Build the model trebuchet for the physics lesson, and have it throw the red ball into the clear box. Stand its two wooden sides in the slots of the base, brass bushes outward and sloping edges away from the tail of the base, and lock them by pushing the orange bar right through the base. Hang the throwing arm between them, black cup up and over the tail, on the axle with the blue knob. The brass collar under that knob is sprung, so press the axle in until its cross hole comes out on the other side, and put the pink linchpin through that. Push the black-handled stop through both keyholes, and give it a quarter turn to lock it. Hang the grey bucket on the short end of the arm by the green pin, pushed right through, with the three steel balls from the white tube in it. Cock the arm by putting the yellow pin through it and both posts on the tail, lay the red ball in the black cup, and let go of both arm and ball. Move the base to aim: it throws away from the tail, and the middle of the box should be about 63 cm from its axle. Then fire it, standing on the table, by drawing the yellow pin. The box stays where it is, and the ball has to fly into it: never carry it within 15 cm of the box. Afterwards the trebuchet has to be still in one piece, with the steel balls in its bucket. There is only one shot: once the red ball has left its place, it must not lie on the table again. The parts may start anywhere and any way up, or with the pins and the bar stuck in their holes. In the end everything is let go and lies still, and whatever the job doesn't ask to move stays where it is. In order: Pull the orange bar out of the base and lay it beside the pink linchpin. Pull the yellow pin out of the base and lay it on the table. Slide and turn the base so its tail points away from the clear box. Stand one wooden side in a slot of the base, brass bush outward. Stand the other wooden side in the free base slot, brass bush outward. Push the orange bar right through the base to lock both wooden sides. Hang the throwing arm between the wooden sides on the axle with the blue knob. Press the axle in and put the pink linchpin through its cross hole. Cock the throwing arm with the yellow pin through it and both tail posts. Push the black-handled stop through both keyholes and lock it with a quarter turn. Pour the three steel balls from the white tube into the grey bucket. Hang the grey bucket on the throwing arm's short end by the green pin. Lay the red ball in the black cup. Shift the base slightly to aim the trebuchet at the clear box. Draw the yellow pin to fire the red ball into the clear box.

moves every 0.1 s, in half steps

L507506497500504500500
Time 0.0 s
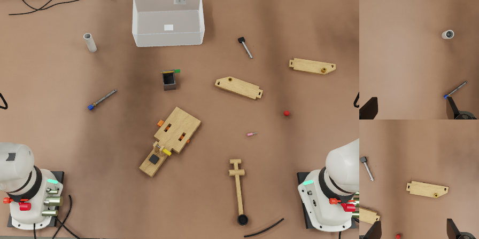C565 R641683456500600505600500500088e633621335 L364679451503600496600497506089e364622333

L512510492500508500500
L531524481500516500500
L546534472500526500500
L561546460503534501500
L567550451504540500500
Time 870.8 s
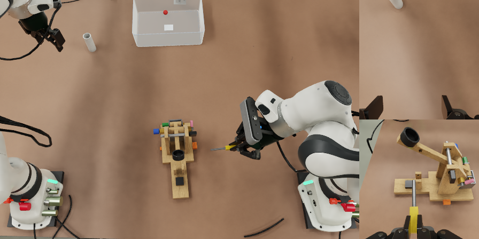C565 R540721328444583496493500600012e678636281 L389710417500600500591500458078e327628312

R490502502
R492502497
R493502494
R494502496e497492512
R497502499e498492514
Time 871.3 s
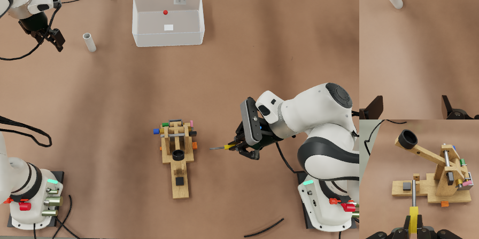C565 R539721328443582497494499600012e678636281 L389710417500600500591500458078e327628312

hold
Re499494512
R498510501
R498518501
R500544504
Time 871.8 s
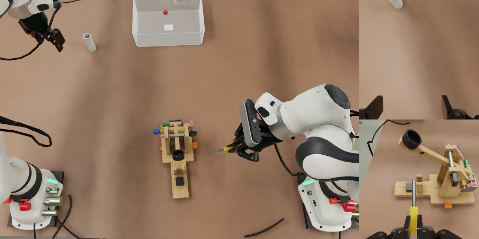C565 R538722326442581495492500600012e676635279 L389710417500600500591500458078e327628312

R502566510
R506586517
R506596517
R507598510
R504598505e396430556
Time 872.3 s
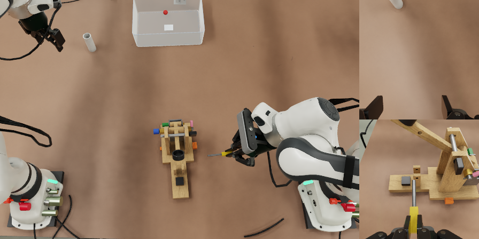C565 R539737327442581497493498600012e660632270 L389710417500600500591500458078e327628312

R502600504e382420587
R498606501
R492578497
R484576494
R478576499
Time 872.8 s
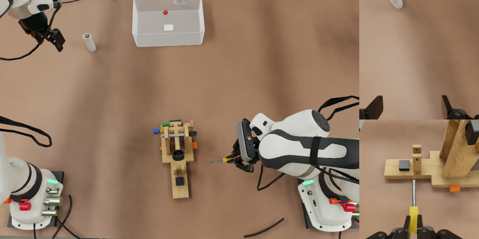C565 R542754327443582497493498600012e643622282 L389710417500600500591500458078e327628312

R476584505
R477564507
R473568508
R470572507
R470578507
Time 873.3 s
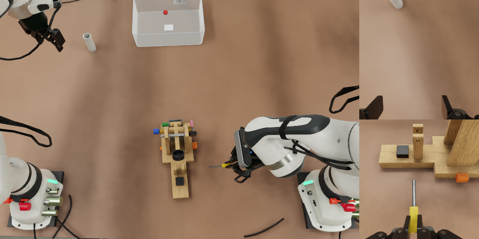C565 R543769327444583498492497600012e622619294 L389710417500600500591500458078e327628312

R471578509
R468556508489500501490
R472548511489500501490
R476534511498502501490
R477530507e451516508
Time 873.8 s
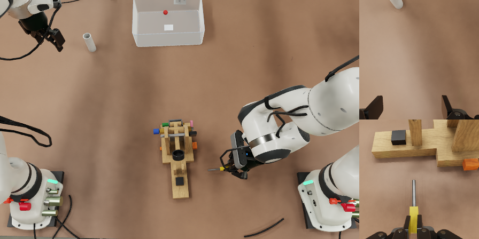C565 R543780327445583493494504600012e609620317 L389710417500600500591500458078e327628312

R474522506509500505490e453512467
R469518506511498508490e455512442
R467516509510498511490e455512442
R464518513508498512490e457514445
R465518514506500513490e455516451
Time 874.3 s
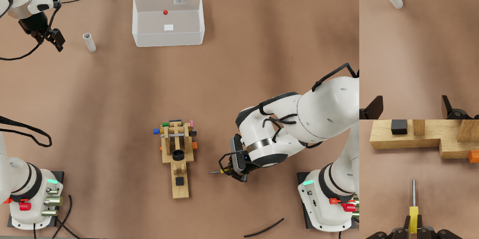C565 R544784326447585495493502600012e603622314 L389710417500600500591500458078e327628312

R465516514506500513490e461514454
R467514514503500512490
R467510509501502511490
R468504511498502510490
R468500511498504510490
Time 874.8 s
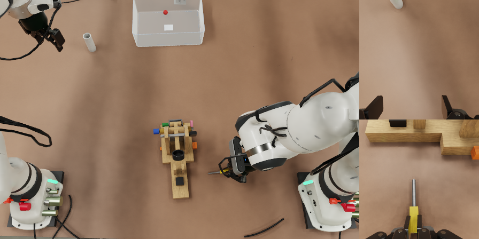C565 R543788327447585497491499600012e597624308 L389710417500600500591500458078e327628312

R467494509498504510490e490506478
R500500500500500500490
R500500500
R500490496
R498490496
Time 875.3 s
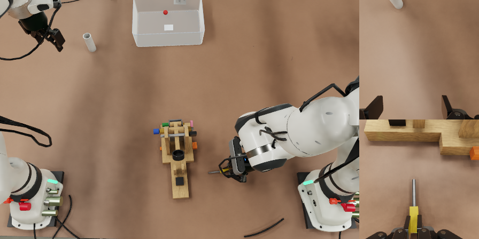C565 R544788327447585498491497600012e597625306 L389710417500600500591500458078e327628312

R498490496e514492520
R498490496e515494522
R496490497
R496490497
R496490497
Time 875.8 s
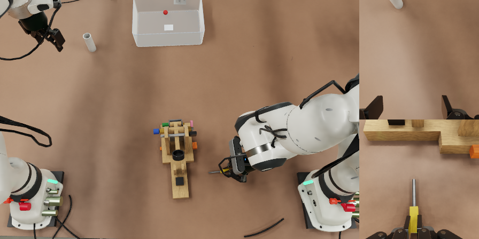C565 R544788327448585497492498600012e597624307 L389710417500600500591500458078e327628312

R496490497
R495490498
R494490501
R493490503
R493490503
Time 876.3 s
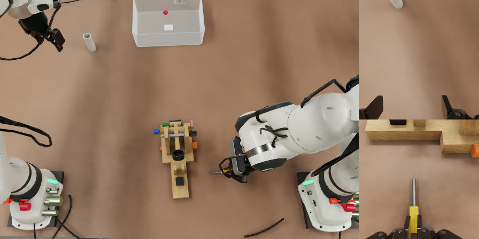C565 R544788327448585497492498600012e598624308 L389710417500600500591500458078e327628312

R493492503
R495494503
R496496502
hold
hold
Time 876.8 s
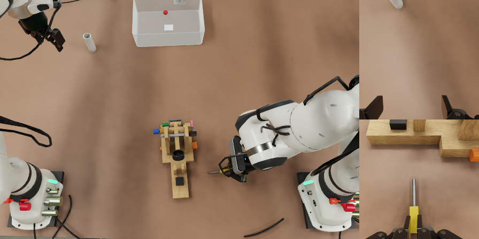C565 R543787327447585497491499600012e599624309 L389710417500600500591500458078e327628312

hold
hold
R501502502500500500518
R500502500500500500518
R500502500500500500518
R500502500500500500510
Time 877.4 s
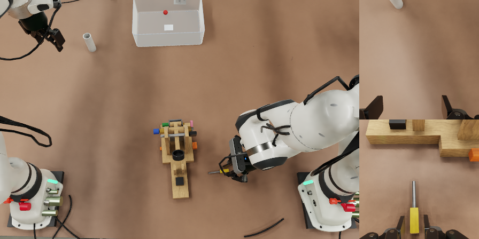C565 R543787327447585497491498600029e599623309 L389710417500600500591500458078e327628312

hold
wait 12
R502496499
R506490499
R515476499
R522462501
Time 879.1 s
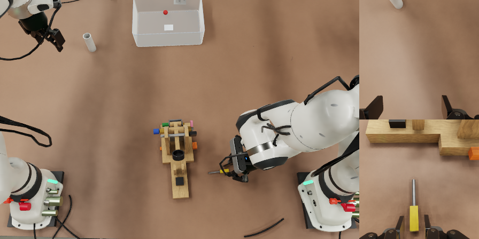C565 R545787327447585497491498600030e600623309 L389710417500600500591500458078e327628312

R522456499
R520454495
R514464493
R510474493
R508482494
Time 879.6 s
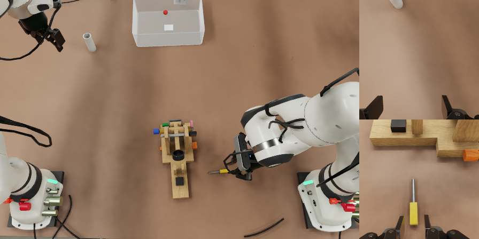C565 R547782328446584497492499600030e606621310 L389710417500600500591500458078e327628312

R506486495
R505490496
R505490497
R504490498
R502492499
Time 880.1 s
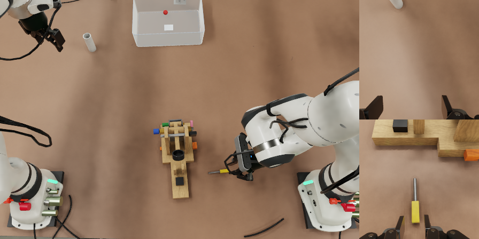C565 R547781327447585496491499600030e608620311 L389710417500600500591500458078e327628312

R500494500
hold
hold
hold
hold
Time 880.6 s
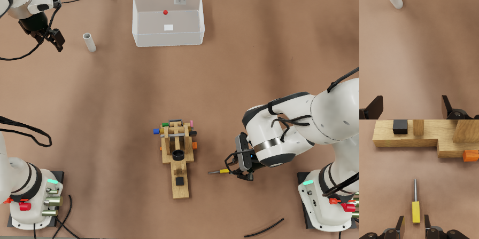C565 R547780327447585496492499600030e610620312 L389710417500600500591500458078e327628312

hold
hold
hold
hold
hold
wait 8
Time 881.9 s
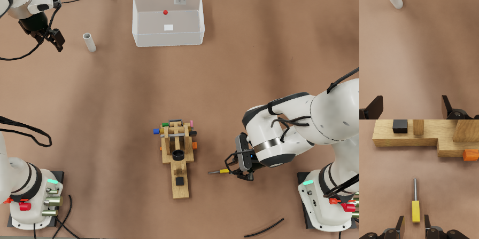C565 R548781327447585496492499600030e609620311 L389710417500600500591500458078e327628312

hold
hold
hold
hold
hold
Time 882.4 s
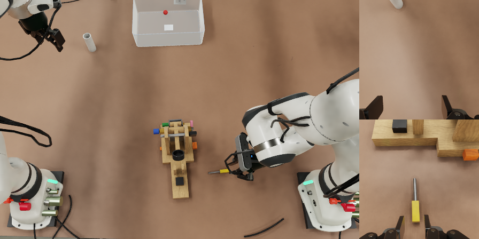C565 R548781327447585497492499600030e609620311 L389710417500600500591500458078e327628312

hold
hold
hold
hold
hold
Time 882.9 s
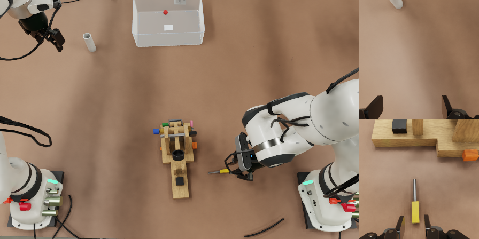C565 R547781327447585497492499600030e609620311 L389710417500600500591500458078e327628312

hold
hold
hold
hold
hold
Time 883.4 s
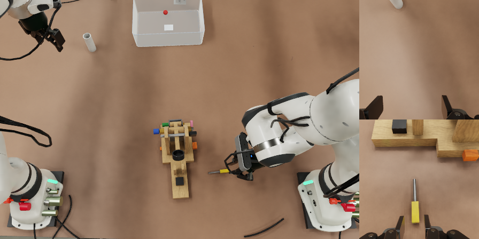C565 R547781327447585497492499600030e609620311 L389710417500600500591500458078e327628312

done
